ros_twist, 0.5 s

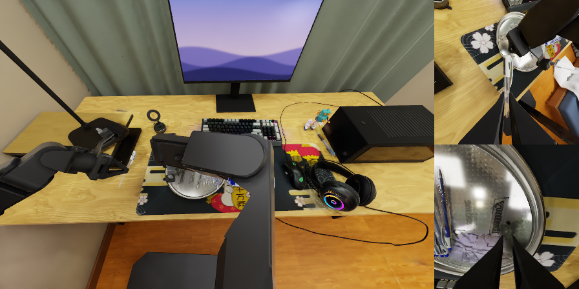R 592 8 21, 0 -1 -100, -11 99 -1, 15. L 514 146 139, 20 -55 -81, -49 -77 40, 7. Base. Camera 298 -163 594, 58 2 -81, 3 -100 0

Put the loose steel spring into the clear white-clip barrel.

right_twist: {linear: {x: 0.008, y: 0.001, z: -0.001}, angular: {x: -0.01, y: -0.01, z: 0.00}}
right_gripper: {position: 0.016}
left_twist: {linear: {x: 0.000, y: 0.000, z: 0.000}, angular: {x: 0.00, y: 0.00, z: 0.00}}
left_gripper: {position: 0.000}
cmd_vel: {linear: {x: 0.000, y: 0.000}, angular: {z: 0.000}}
